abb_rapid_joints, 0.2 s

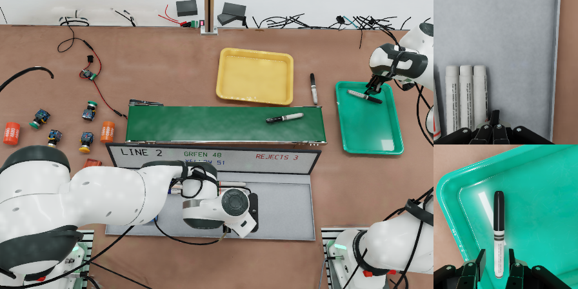R joints -10 31 -5 -105 4 137 96, 629 -674 68, 0 0 -100, -92 38 1, 34. L joints -65 31 -13 -115 13 145 4, 117 -60 26, 0 0 -100, -100 3 0, 0. Camera 7 3 1092, 34 -3 -94, -1 -100 3
T_ROB_R: MoveAbsJ [-9.8,31.3,-4.5,-105.5,4.5,137.4,96.3], vmax, fine, tool0;
T_ROB_R: g_MoveTo 33.5;
T_ROB_L: MoveAbsJ [-65.4,31.3,-13.0,-115.4,13.3,145.3,4.1], vmax, fine, tool0;
T_ROB_L: g_MoveTo 0.0;

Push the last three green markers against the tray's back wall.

T_ROB_R: g_MoveTo 33.9;
T_ROB_L: MoveAbsJ [-64.0,31.9,-13.6,-114.6,12.9,145.1,6.7], vmax, fine, tool0;
